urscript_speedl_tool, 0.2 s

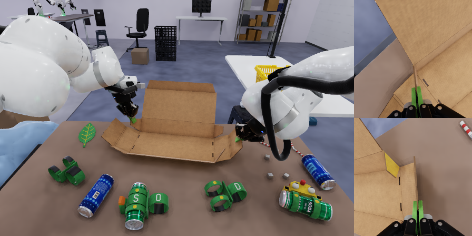R 261 509 638, -33 84 43, 90 42 -14, 4. L -202 520 790, 27 96 -1, 80 -23 -55, 4. Camera 595, 1 54 84, 100 -1 0

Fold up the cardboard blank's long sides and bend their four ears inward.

speedl(in_tool([0.009, -0.048, -0.022, -0.21, -0.02, -0.09]), a=5) # right
rq_move(255) # right
speedl(in_tool([0.000, 0.000, 0.000, 0.00, 0.00, 0.00]), a=5) # left
rq_move(254) # left
